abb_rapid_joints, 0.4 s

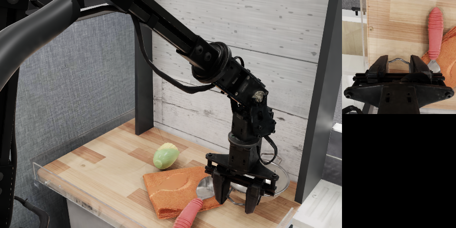R joints -18 15 24 6 49 -30, 293 -93 49, 0 1 -100, -11 99 1, 36. Camera -112 -297 403, 70 55 -45, 62 -78 0
MoveAbsJ [-18.1,15.0,24.4,6.2,49.2,-29.7], vmax, fine, tool0;
g_MoveTo 36.0;

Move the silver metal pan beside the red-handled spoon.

MoveAbsJ [-18.1,17.5,25.2,6.5,46.1,-30.8], vmax, fine, tool0;
g_MoveTo 20.9;
